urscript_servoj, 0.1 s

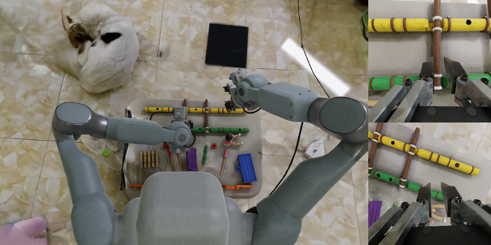R joints 71 59 -127 105 145 -34 13, 484 -202 141, 17 11 -98, 34 -94 -4, 16. L joints -21 -66 83 -108 -136 -9 -66, 472 -12 40, 50 -8 -86, -5 -100 6, 16. Camera -4 -2 1285, 35 -1 -94, -1 -100 0
servoj([1.2450, 1.0226, -2.2213, 1.8244, 2.5358, -0.5980, 0.2205]) # right
rq_move(214) # right
servoj([-0.3673, -1.1487, 1.4501, -1.8840, -2.3733, -0.1643, -1.1469]) # left
rq_move(214) # left

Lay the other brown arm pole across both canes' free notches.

rq_move(216) # right
servoj([-0.4124, -1.2374, 1.3977, -1.7243, -2.5621, 0.0483, -1.2103]) # left
rq_move(199) # left
